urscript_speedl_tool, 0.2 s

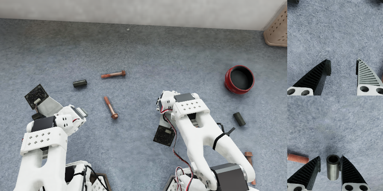R 63 422 159, -5 95 30, -94 -14 30, 17. L -151 409 115, -8 95 31, 71 -16 68, 30. Camera 451, 2 91 40, 100 -2 0

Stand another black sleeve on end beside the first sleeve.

speedl(in_tool([-0.023, 0.007, -0.028, -0.14, -0.21, 0.65]), a=5) # right
rq_move(255) # right
speedl(in_tool([0.054, -0.023, 0.003, 0.12, -0.04, -0.71]), a=5) # left
rq_move(198) # left
